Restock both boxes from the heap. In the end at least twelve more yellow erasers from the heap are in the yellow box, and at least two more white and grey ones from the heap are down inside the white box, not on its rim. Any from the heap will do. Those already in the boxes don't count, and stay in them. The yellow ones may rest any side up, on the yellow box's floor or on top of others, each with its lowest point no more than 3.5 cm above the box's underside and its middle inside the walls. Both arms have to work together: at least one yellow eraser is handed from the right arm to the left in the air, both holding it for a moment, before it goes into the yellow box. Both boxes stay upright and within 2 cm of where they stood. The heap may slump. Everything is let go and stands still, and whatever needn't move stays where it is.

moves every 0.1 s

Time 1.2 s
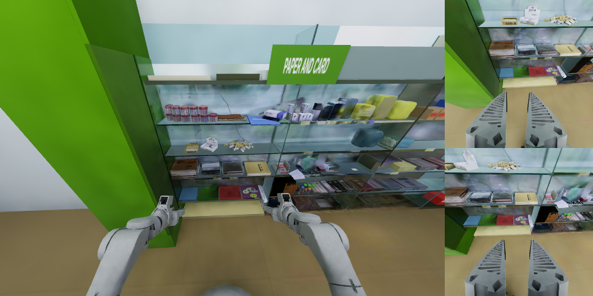C531 R578671369501570571600500499065e562613228 L441665363505569572600498495053e432609221 E500530

R508443524509499501484 L488444515509503499481
R508445523508500500490 L489445514508503499488
R506453519507500501488 L490452513507502500486
R505459517507499501494 L492459512507502500493
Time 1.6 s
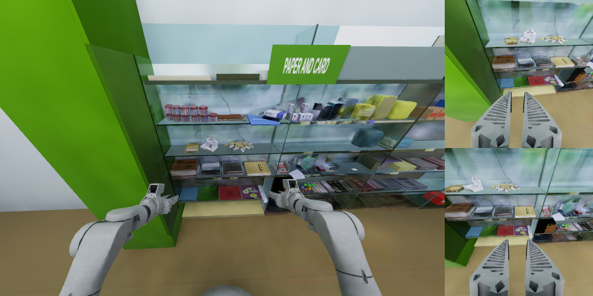C531 R580650378500562578600501499046e564614233 L436645368508561579600498492031e427608221 E500530

R504471512505499500493 L495470509505502500492
R503478509503500500500 L497477506503501500500
R501489505 L499487503
R500495502 L500495502
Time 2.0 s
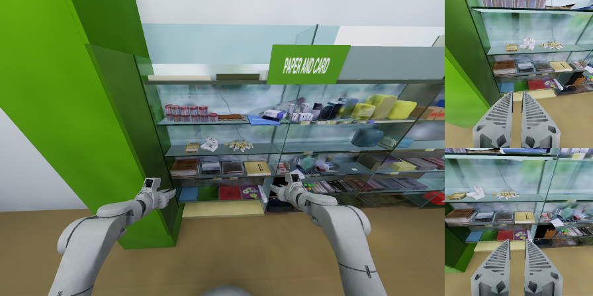C531 R581643381500559581600501499041e565614236 L435638370508558581600499491025e426607223 E500530

hold
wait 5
B505501500
B510503500
B514504500
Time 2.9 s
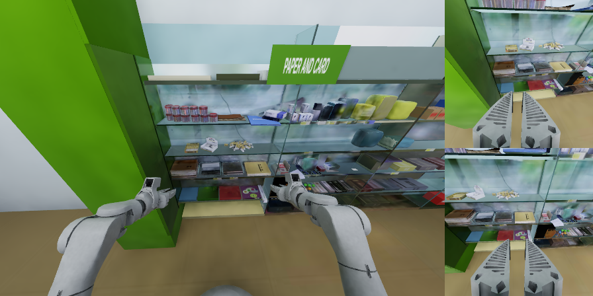C531 R581643381500559581600501499041e565614236 L435638371509558581600499490025e426607223 E500530

B518505501
B520506501
B521507501
B521507501
